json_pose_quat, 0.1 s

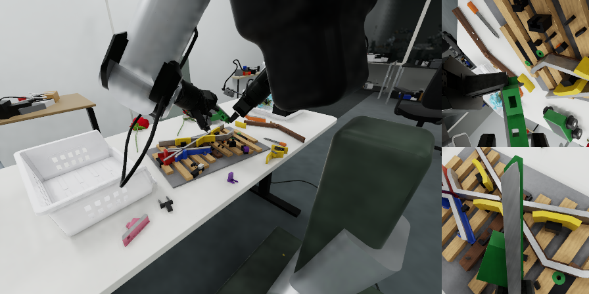R 259 -107 128, 47 46 -75, 51 -84 -20, 9. L 286 -18 185, -3 -83 -56, 62 43 -66, 30. Camera -295 509 447, 62 -62 -48, -70 -71 0
{"right": {"position": [0.259, -0.107, 0.128], "rotation": [0.182, -0.909, -0.222, -0.302], "gripper": 0.009}, "left": {"position": [0.286, -0.018, 0.185], "rotation": [0.140, 0.298, 0.832, -0.446], "gripper": 0.030}}

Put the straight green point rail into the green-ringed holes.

{"right": {"position": [0.267, -0.117, 0.129], "rotation": [0.170, -0.903, -0.268, -0.290], "gripper": 0.000}, "left": {"position": [0.286, -0.018, 0.184], "rotation": [0.139, 0.296, 0.833, -0.446], "gripper": 0.031}}
